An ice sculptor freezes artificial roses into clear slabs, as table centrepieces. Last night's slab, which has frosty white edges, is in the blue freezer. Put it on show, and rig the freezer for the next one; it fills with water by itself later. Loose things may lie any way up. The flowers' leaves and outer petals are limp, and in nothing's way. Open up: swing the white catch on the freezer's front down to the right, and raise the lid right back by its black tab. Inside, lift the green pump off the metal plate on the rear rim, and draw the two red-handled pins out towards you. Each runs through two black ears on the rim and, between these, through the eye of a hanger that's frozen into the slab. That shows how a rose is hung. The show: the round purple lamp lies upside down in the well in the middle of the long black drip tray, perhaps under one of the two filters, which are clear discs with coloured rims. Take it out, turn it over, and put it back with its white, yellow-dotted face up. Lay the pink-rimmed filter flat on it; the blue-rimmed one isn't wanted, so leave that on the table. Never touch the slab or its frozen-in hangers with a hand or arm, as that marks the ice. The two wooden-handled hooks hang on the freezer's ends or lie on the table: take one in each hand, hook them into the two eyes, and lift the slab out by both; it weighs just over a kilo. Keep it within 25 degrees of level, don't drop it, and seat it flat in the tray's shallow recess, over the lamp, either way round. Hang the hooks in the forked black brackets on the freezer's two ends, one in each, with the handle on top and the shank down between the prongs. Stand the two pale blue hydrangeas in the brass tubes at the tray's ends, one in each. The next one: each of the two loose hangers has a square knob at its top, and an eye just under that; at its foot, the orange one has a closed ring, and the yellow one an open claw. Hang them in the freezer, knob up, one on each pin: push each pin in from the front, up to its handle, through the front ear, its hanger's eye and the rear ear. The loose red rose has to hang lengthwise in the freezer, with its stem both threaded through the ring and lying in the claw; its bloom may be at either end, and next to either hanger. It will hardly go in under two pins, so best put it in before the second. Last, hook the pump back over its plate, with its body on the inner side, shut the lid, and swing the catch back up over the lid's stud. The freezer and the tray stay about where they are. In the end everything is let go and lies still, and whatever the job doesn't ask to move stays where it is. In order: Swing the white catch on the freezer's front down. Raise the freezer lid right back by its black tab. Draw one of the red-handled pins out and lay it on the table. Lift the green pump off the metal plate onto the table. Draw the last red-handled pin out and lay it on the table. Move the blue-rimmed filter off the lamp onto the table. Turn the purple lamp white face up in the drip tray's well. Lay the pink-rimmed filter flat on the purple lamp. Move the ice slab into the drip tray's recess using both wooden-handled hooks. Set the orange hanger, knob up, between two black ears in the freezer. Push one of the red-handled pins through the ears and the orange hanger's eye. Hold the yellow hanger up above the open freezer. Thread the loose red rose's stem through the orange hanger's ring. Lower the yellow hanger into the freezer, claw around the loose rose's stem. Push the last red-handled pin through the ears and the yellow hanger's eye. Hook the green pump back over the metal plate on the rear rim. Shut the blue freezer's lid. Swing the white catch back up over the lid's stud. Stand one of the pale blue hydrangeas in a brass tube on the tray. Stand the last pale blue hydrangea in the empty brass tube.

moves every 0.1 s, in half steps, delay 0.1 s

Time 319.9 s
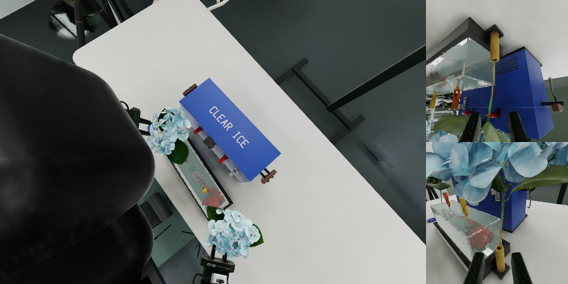C577 R509688203521509597597507478029e483619148 L443675303572569498502501600030e346594306

done
